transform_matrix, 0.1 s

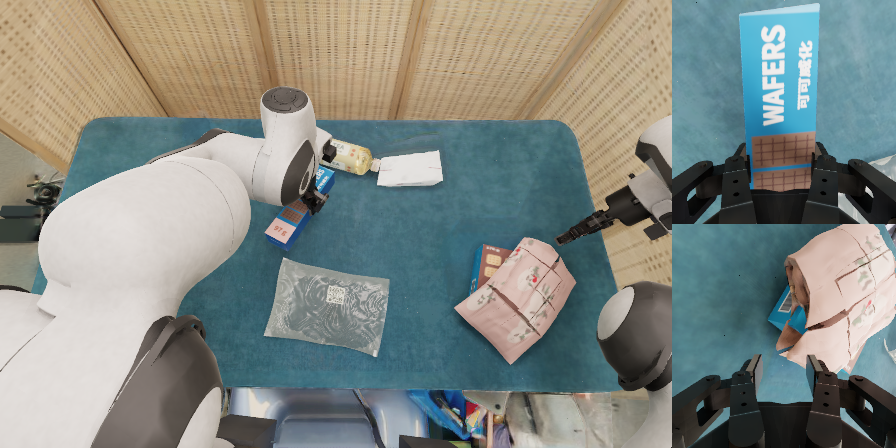R 565 -473 87, -31 52 -80, -40 69 60, 40. L 572 139 107, -7 0 -100, -42 -91 4, 42. Camera 232 23 871, 36 4 -93, 11 -99 0
right matrix: -0.864 -0.401 -0.305 0.565 -0.504 0.689 0.522 -0.473 0.001 0.604 -0.797 0.087; gripper: 0.040
left matrix: 0.905 -0.419 -0.075 0.572 -0.421 -0.907 -0.005 0.139 -0.066 0.036 -0.997 0.107; gripper: 0.042

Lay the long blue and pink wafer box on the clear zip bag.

right matrix: -0.867 -0.398 -0.301 0.578 -0.499 0.689 0.526 -0.494 -0.002 0.606 -0.795 0.095
left matrix: 0.914 -0.406 -0.004 0.527 -0.406 -0.914 0.002 0.116 -0.004 0.000 -1.000 0.126; gripper: 0.002
